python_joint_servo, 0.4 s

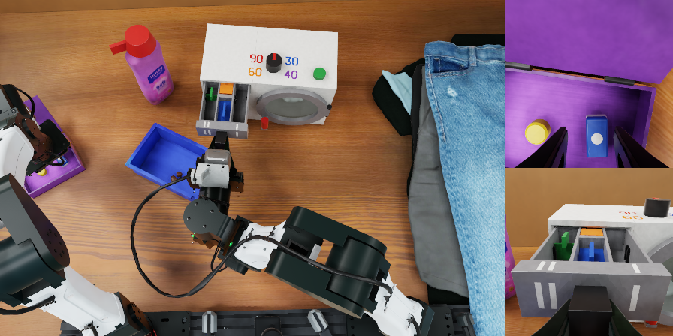R joints 64 126 56 66 70 3, 341 82 139, 99 -11 -1, -11 -99 1, 20. L joints 27 109 70 -31 -4 -11, 362 453 51, 27 21 -94, 64 -77 1, 30. Camera 28 28 894, 33 -1 -95, -2 -100 0
right.servo_j([1.119, 2.193, 0.983, 1.153, 1.215, 0.049])
right.gripper.move(0.020)
left.servo_j([0.469, 1.903, 1.222, -0.549, -0.073, -0.200])
left.gripper.move(0.030)

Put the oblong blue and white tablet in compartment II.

right.gripper.move(0.000)
left.servo_j([0.455, 1.944, 1.197, -0.542, -0.079, -0.214])
left.gripper.move(0.031)
